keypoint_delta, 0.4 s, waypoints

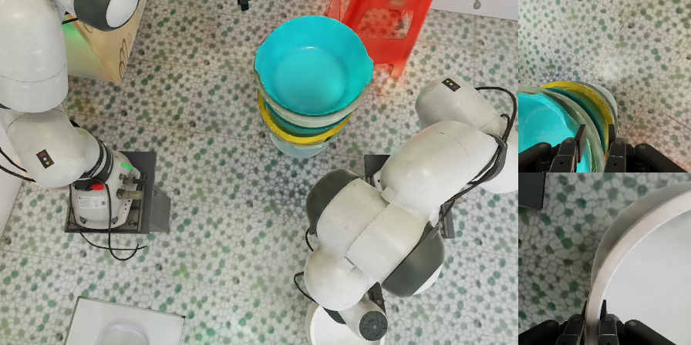R 240 1231 -51, -3 99 15, 16 15 -98, 12. L -49 874 748, 8 97 -24, -33 25 91, 28. Camera 1457, 0 96 27, 100 0 0

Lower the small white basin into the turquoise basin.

R439408538524502488505498513 L397483412485500545489516534
